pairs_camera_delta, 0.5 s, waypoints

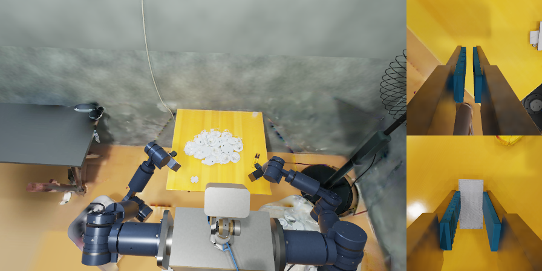R 309 233 1407, -13 36 92, 86 -43 29, 20. L -163 155 1360, 23 32 92, 72 58 -39, 6. Camera 1312, 0 -56 -83

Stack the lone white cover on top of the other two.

R: position x=-34 y=-18 z=-40 rotation rx=+0.4 ry=-1.1 rz=-0.9 grip=-6 | L: position x=+3 y=+2 z=+0 rotation rx=+0.1 ry=+0.1 rz=+0.0 grip=+1
